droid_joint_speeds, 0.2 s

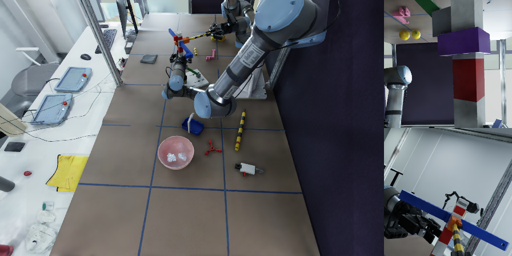R joints -8 -73 112 20 24 -44, 309 -123 348, 86 50 0, 45 -76 47, 12. L joints -39 -139 -52 -223 -117 -209, 475 -5 286, -5 -100 0, 100 -5 -1, 57. Camera 360 1117 1016, 3 -58 -82, -100 -4 -2

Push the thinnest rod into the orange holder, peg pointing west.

[-0.01, 0.01, 0.01, -0.03, -0.02, -0.70, 1.00, 0.00, 0.00, 0.00, 0.00, 0.00, 0.00, 0.35]
